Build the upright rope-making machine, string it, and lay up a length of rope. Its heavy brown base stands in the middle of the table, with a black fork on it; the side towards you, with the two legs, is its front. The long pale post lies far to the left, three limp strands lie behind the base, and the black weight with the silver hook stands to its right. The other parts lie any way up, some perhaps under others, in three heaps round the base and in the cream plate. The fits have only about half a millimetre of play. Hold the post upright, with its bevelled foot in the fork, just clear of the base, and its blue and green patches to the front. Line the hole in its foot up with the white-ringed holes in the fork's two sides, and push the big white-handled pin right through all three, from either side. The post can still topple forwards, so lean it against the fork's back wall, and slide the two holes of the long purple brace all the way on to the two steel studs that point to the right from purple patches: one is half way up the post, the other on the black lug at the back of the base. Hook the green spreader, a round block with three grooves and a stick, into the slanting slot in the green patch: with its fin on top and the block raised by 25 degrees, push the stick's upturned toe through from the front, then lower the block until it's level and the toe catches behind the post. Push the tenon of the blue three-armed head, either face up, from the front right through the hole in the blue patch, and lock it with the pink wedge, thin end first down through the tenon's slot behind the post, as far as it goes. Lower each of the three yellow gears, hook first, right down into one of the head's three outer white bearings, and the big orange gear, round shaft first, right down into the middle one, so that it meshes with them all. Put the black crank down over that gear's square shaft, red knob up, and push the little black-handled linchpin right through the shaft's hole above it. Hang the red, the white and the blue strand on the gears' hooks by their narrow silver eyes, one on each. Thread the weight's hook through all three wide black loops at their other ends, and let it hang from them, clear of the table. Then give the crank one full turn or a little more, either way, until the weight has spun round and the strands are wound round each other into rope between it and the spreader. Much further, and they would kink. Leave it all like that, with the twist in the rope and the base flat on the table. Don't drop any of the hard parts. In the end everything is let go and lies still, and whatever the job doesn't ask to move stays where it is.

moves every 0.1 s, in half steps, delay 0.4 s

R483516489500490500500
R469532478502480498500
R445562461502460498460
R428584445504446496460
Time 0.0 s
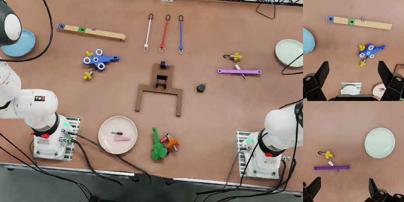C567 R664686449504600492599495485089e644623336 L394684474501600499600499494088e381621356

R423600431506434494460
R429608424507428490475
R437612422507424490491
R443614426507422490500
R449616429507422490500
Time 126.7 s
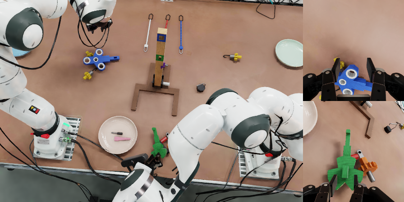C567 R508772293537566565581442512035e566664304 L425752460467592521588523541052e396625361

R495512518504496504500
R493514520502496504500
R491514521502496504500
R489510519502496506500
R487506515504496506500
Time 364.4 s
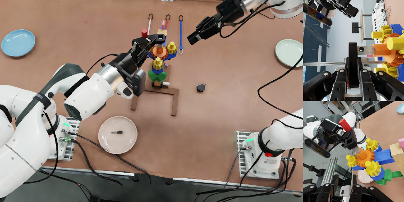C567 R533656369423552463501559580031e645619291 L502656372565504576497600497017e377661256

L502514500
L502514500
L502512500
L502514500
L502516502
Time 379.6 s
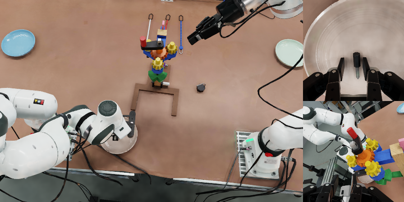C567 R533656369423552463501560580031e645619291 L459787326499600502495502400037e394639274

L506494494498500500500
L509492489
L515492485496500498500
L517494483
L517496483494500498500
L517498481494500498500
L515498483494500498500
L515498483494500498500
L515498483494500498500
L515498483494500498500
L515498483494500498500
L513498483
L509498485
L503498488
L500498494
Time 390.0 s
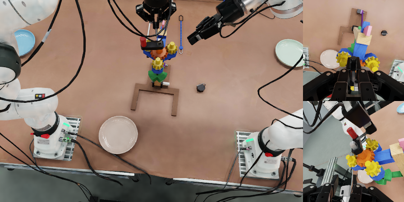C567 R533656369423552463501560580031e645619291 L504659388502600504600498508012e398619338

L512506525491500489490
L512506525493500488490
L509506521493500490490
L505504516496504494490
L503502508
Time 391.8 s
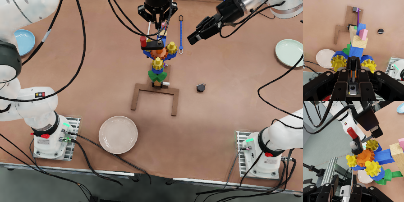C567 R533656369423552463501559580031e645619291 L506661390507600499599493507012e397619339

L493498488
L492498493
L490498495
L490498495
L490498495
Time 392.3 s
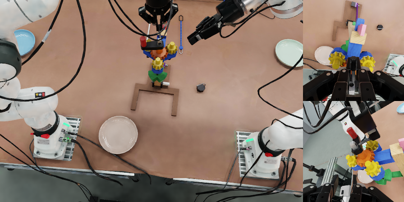C567 R533656369423552463501560580031e645619291 L507661388509600496599492507012e397620339

L492498497
L494498498
L498496498
L498496498
hold
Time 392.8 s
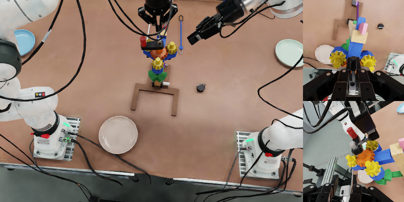C567 R533656369423552463501559580031e645619291 L506662387508600494599493507012e397620340

hold
hold
hold
hold
L500500500
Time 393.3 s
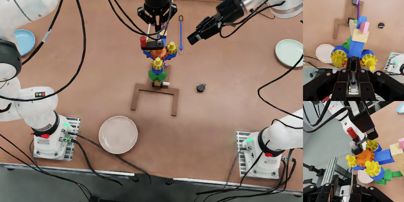C567 R533656369423552463501559580031e645619291 L506661387508599494599493507012e397620339

L500500496502502500490
L500500494
L500500494
L498502496
L498504496
L498506496
L498508494
L498510496
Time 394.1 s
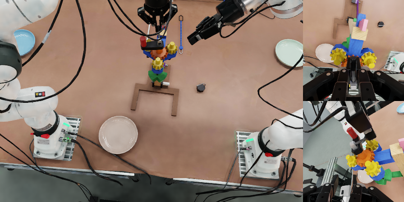C567 R533656369423552463501559580031e645619291 L506660386508599494599492506012e397619338

L498510498
L500510498
L500510498
L500510498
L500508498
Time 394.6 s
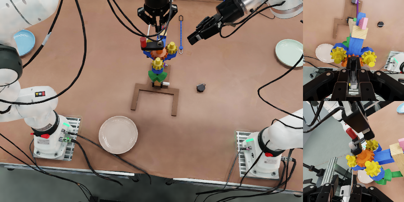C567 R533656369423552463501559580031e645619291 L506660385508599494599492506012e398619336

L502504498
hold
L504498502
L504498504
L502498504
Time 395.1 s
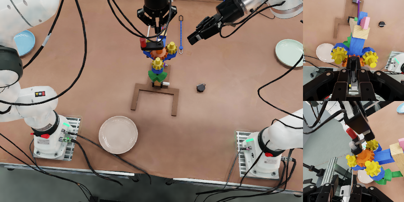C567 R533656369423552463501559580031e645619291 L506661385507600494600493506012e398619335

L502500504
L502500504
hold
hold
hold
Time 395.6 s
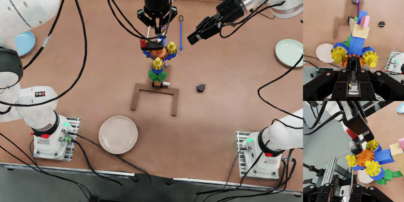C567 R533656369423552463501559580031e645619291 L506661384507600494600493506012e398619335

hold
L500500498
L502500494
L501500490
L501500484
L501500482
L501500478
L499498482
L499498482
L499498480
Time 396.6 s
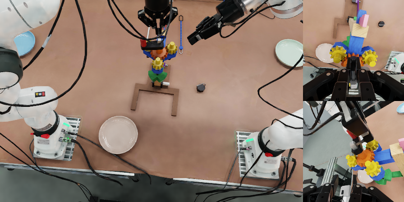C567 R533656369423552463501559580031e645619291 L507661383508600494600493506012e398619334

L499500482
L499500480
L499500480
L497500482
L497500482
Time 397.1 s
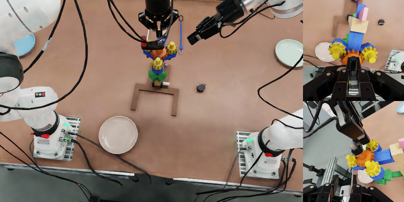C567 R533656369423552463501559580031e645619291 L507661381508600494600492506012e399619331

L497500482
L497500482
L497500480
L495500484
L495500486
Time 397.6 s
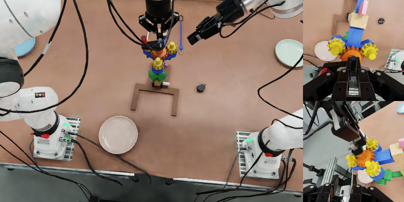C567 R533656369423552463501559580031e645619291 L507661378508600494600492506012e399619328

L495500490
L495500490
L495500490
L495500490
L497500490
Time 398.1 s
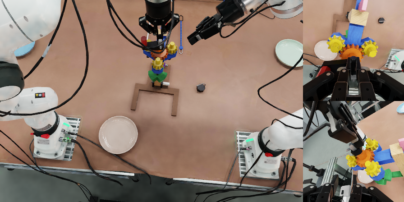C567 R533656369423552463501559580031e645619291 L507661377508600495600492506012e399619326

L497500492
L497500492
L499500492
L500500494
L500500494
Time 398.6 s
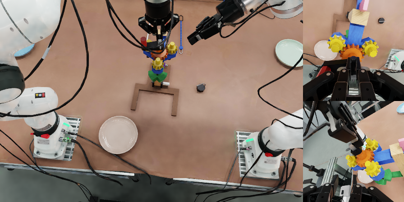C567 R533656369423552463501559580031e645619291 L507661377508600495599492506012e399619325

L500500494
R503518516502494500500 L500500496
R506538532506488500500 L500500500500500500490
R507560550512480499500 L500500500500500500514
R508576564516476497500 L500500500500500500512
R507578570516472497500 L500500500500500500512
R507578572516468497516 L499484508
R507576570518466497516 L497468514
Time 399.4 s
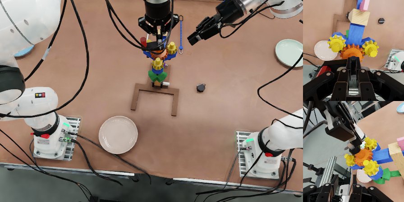C567 R534660371424553462499557582031e644619294 L507661377508600495599492507012e400620324

R508572568518466497514 L495454516
R508570566520464497500 L488438525
R510570565520462497500 L480428535504496502500
R512562557518464499500 L479430539
R512558555516466499500 L463448554500490502500
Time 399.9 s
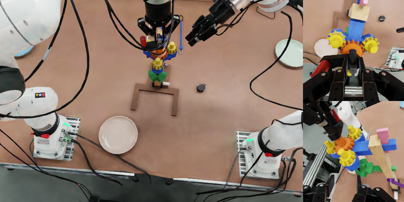C567 R535675382432560458488547587047e638618307 L507659374508600494600492506024e400620325

R511554553516466499500 L448468567498486500500
R513554551516466497500 L431486583500482504500
R511538539512474497500 L442494568502486504500
R508540538512474499500 L440502564506486506500
R510542537514472499500 L434508560508484507500
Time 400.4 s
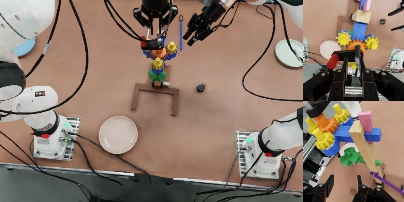C567 R537688393443568454472536589047e632619321 L502651378505600497600495507024e400619327

R511548541516468497500 L422514567511480511500
R506538534512474497500 L435512556509484509500
R502542536512472497500 L434514556509484509500
R502546536514470497500 L430516559507484510500
R505552540516468497500 L416520568509482511500
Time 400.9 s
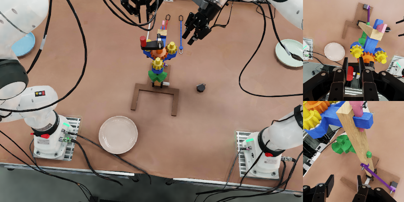C567 R539697400451574454460528587047e628621330 L490650389502600497599499516024e399619326

R502540532512474499500 L430516559507486510500
R500542536512474499500 L426518561507486510500
R503546540514472499500 L422520563509486511500
R503552546518470499500 L410522568509484513500
R500544536514476499500 L424520559509488511500
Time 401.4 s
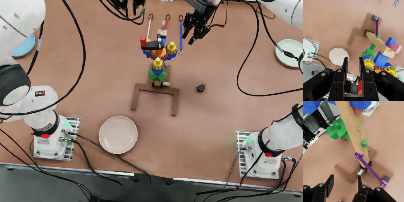C567 R540705407460579454448522583047e625624336 L479652397497600500597503525024e399620321

R498546538514474499500 L420520563509492509500
R501548540516472497500 L416522568509496509500
R503552544518470497500 L409524576509496509500
R500542536514476499500 L424522567508496507500
R500546536512474499500 L422524569508498507500
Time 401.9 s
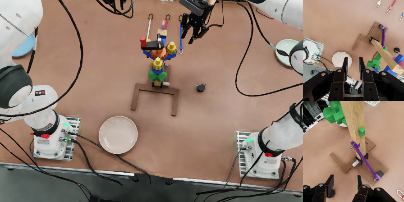C567 R541712413467584456438516577047e622627342 L469654403494600500595506532024e399620319

R503548540514472499500 L418526571508498507500
R503554546516470497500 L409530578508500507500
R500544536514476497500 L424526565508500507500
R501554542516472497500 L426526563507500510500
R503562550518466497500 L428526563507500510500
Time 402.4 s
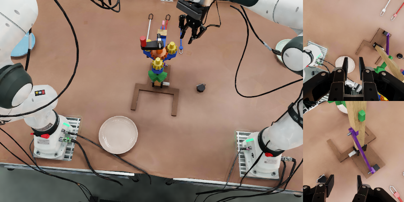C567 R542720420475589461427510568047e619630346 L456656412494600500594506533024e399620318

R503556546516468499500 L437524556507500510500
R503564550518466497500 L451522545507500508500
R506572556520464497500 L466520534507500508500
R505564550518468497500 L476516528507500510500
R503568552516468497500 L479516523507500510500
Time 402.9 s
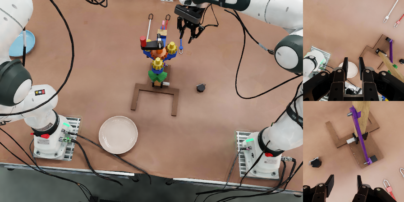C567 R543729427483593468418505558047e616634350 L446658419494600501594506534024e398620318

R506572556518466497500 L481514523507500510500
R506568556516468497500 L481514523507500510500
R508572558518468497500 L485514519505502508500
R508576560518468495500 L493512512
R510578561518468495500 L498506506
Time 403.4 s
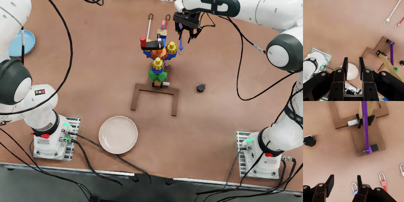C567 R544741437491597478408500540047e613639355 L443659422493600502594506534024e398620318

R510578561516468495500
R510574559514472495500 L504500500
R509566554512476495500 L504498500
R509556548510480495500
R508542536508482497500
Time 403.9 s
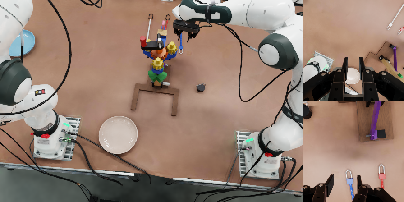C567 R545753446496599488403499525047e610643359 L441661424490599504594508534024e398620318

R508534530506486498500
R510530525504488498500
R509526521504490498500
R509526521504490498500
R509526519504490496500
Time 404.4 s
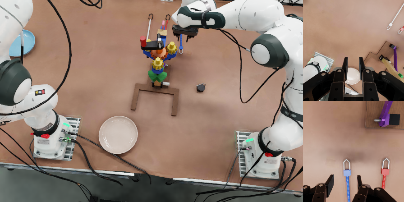C567 R546763454498600495401499513047e608649364 L441661424489599505594508534024e398620318

R509526519502490496500
R509526519502492496500
R507522518502492498500
R509518513502494498500
R509514509
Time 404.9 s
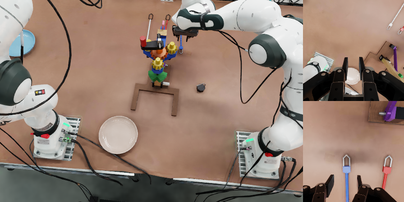C567 R547766457498600498400499509047e607651365 L441660424489599505594508534024e398620318

R508510505
R508508505
R508508505
R508508503
R504508502
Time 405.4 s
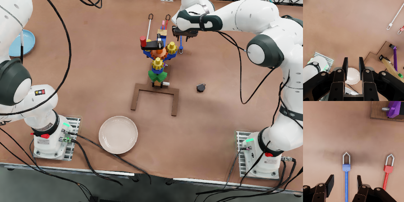C567 R547768459499600499400499507047e607653366 L441660424490599505594508534024e397620318

R502506502
hold
hold
hold
hold
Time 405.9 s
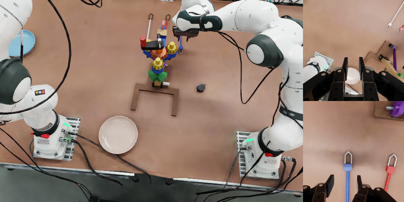C567 R548769459500600499400500505047e607653366 L441660425490599504594508533024e397619318

hold
R502498496
R502498496
R502498496
R502498496
R502498496
R502498496
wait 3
R502504498
R500510500
R500516500
R500522500500498500500
R500526500
R498530500
R498530502
R496526506
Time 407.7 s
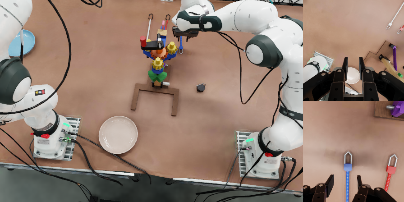C567 R548770460500600499400500505047e606654367 L441660424490599504594508534024e397619318

R497526508504496502500
R495526510504496502500
R495528510504496502500
R495530508
R495530508
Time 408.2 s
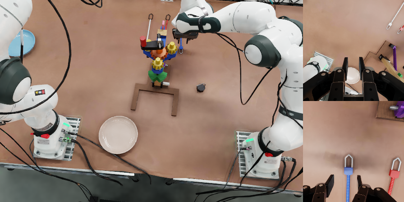C567 R548773458501600498400501505047e606655367 L441660424490599504594508534024e397619318

R495530510
R495530510e505516514
R495526510e507514514
R493526510
R489526509502502506500
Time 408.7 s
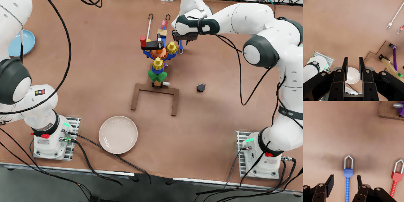C567 R548777458501600498400501504047e605657368 L441660424490599504594508534024e397619318

R489526509502502506500
R489528509502504506500
R489528509502504506500
R489528509502504506500
R489528509502504506500
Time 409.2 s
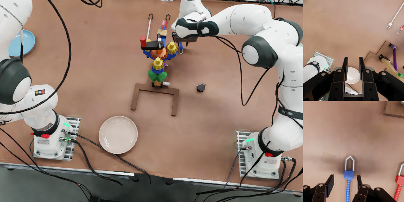C567 R549780459502600499400502502047e605658369 L441660424490599504594508534024e397619318

R489524509502504506500
R489520509502504506500
R489518509502504506500
R489518509502504506500
R489518509502504506500
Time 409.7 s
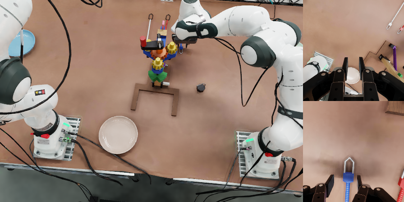C567 R549784459502600499400502501047e605660370 L441660424490599504594508534024e397619318

R491518509502504506500
R491514509502504506500
R491512509500504506500
R491510509500504506500
R489508509500504506500
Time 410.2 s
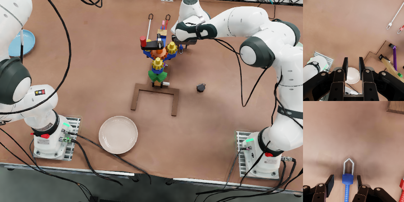C567 R548785459502600499400502501047e604661370 L441660424490599504594508534024e397619318

R491508509
R492506507
R494504504
R496502502
hold
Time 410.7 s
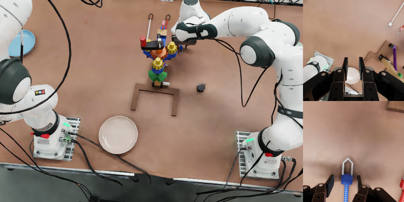C567 R548786459501600499400501502047e605662371 L441660424490599504594508534024e397619318

hold
hold
hold
hold
hold
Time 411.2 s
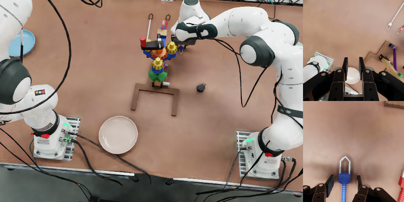C567 R547787460499600500400499503047e605663372 L441660424490599504594508534024e397619318

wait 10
R502498498500500498460
R502498498500500498460
R504500498500500498460
R504498500500500498473
R504498500500500500479
R504498500500500500479
R504498500500500500479
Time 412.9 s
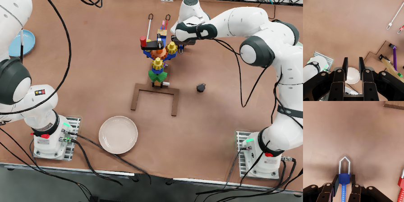C567 R547787460499600500400499503025e605663372 L441660424490599504594508534024e397619318

hold
hold
hold
hold
R500486496
R500472496
